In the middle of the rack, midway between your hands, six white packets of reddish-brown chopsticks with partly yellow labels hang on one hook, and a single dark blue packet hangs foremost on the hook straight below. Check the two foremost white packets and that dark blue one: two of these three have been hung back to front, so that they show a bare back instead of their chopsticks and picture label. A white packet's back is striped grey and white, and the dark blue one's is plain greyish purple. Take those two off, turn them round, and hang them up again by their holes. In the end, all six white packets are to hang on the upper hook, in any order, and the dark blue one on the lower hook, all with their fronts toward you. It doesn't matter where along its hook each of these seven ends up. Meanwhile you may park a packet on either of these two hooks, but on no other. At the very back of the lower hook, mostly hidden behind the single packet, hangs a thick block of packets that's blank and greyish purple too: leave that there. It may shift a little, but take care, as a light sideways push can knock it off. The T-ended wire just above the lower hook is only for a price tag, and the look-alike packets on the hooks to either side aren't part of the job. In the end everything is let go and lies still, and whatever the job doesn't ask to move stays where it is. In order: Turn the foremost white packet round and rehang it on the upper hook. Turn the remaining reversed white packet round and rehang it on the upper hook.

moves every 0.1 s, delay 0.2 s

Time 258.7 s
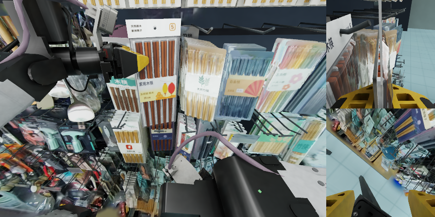C538 R520602286492587549572472563055 L490522329597505525525496403009

R500506495497500500500 L499495502504497501492
R500506495497500500500 L499495503504497501492
R500506496497500500500 L500495502504497501492
R501506496497500500500 L500496503504496501492
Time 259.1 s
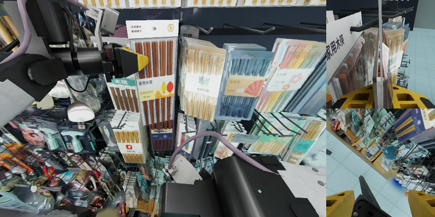C538 R520602286492587549572472563055 L490523331595506530531496405009

R501506496497500500500 L500497504504495501492
R500506495497500500500 L500499504503495502492
R500506495497500500500 L500499503503496502492
R500506496497500500500 L500500503503496502492
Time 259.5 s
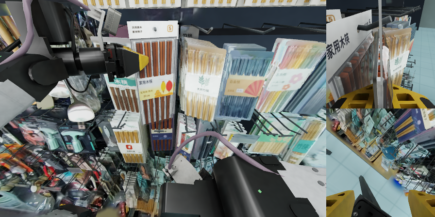C538 R520602286492587549572472563055 L489523333593507535536496407009

R501506496497500500500 L500499504503495502492
R501506496497500500500 L500499503503496502492
R500506495497500500500 L500499504503497502492
R500506495497500500500 L500499505503499501492
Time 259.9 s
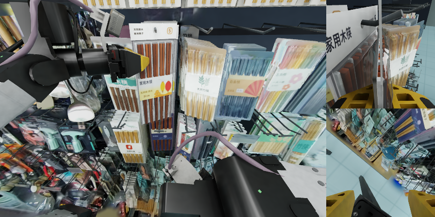C538 R520602286492587549572472563055 L489525335591509540541497409009

R500506496497500500500 L500499505
R501506496497500500500 L500499506
R500506496497500500500 L500498506503500501492
R500506495497500500500 L501497503503501501492
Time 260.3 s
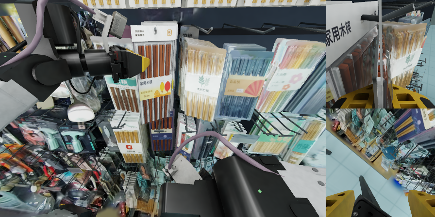C538 R520602286492587549572472563055 L489526337590510543543497410009

R500506495497500500500 L501496502503501501492
R500506496497500500500 L500496501503501500492
R501506496497500500500 L500496500
R501506496497500500500 L500496500
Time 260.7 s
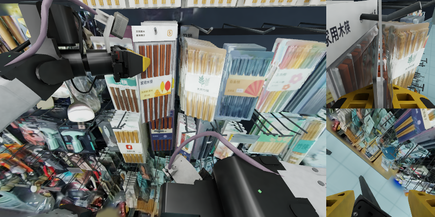C538 R520602286492587549572472563055 L490526338590510543543497410009

R500506495497500500500 L501497500
R500506495497500500500 L501497499
R500506496497500500500 L500497499
R501506496497500500500 L500497499
R501506496497500500500 L501496499
R500506495497500500500 L501497498
R500506495497500500500 L501497499
R500506496497500500500 L500497499
R501506496497500500500 L500497499
R501506496497500500500 L501497499
R500506495497500500500 L501497498
R500506495497500500500 L501496498
R500506496497500500500 L501497499
R501506496497500500500 L500496499
R501506496497500500500 L500497499
R500506495497500500500 L501496499
R500506495497500500500 L501497498
R500506496497500500500 L501496498
R501506496497500500500 L501496499
R501506496497500500500 L500496499
R500506495497500500500 L500496499502502500514
R500506495497500500500 L501496498502502500514
R501506496497500500500 L501496498502502500511
R501506496497500500500 L501496498503502500500
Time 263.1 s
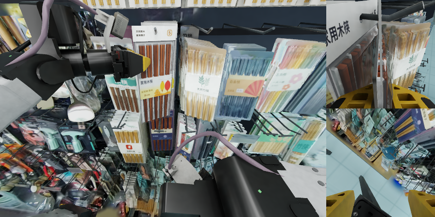C538 R520602286492587549572472563055 L490526338590510543544497410016

R500506496497500500500 L501496498503502500500
R500506495497500500500 L501496498502502500500
R501506495497500500500 L497496498502499500500
R500506496497500500500 L493496499502497500500
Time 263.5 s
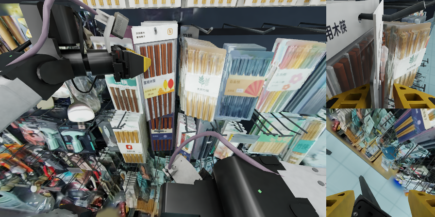C538 R520602286492587549572472563055 L490526339589510543544497410021

R501506496497500500500 L485496499502492499500
R501506496497500500500 L477495499501487499500
R500506495497500500500 L474496501501485499500
R500506495497500500500 L476499506500485499500
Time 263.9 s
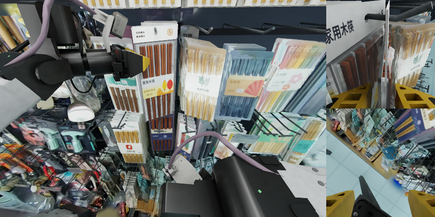C538 R520602286492587549572472563055 L487525340587510548549498413021

R500506496497500500500 L478505506498488499500
R501506496497500500500 L479508504497491500500
R501506496497500500500 L476506492498495500500
R500506495497500500500 L475504481
